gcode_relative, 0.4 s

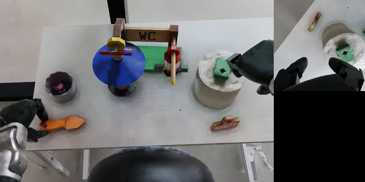R 327 -222 162, 13 -12 -98, 71 71 1, 43, tips -15 59 133, -16 110 130, -50 44 61. L 274 271 23, 3 -49 -87, 99 12 -4, 25, tips 26 70 121, 30 102 126, 53 42 46. Camera -8 5 766, 46 3 -89, 1 -100 -3

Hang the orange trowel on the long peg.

T1 G91 G1 X0.0 Y0.0 Z0.0 A0.0 B0.0 C0.0 S48.4
T2 G91 G1 X2.8 Y-33.6 Z31.8 A10.2 B-4.6 C-9.7 S0.0
